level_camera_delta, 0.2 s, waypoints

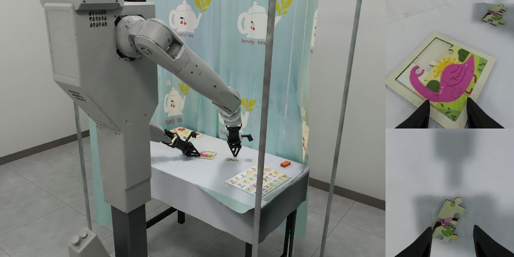R 235 838 1890, 7 100 3, 4 3 -100, 44. L 28 866 1947, 81 55 19, 22 1 -98, 39. Base. Head 0 51. Camera 883, 0 34 94, 100 0 0

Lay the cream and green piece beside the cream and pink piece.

R479501514499526501502 L488510494498500505499 B500500501
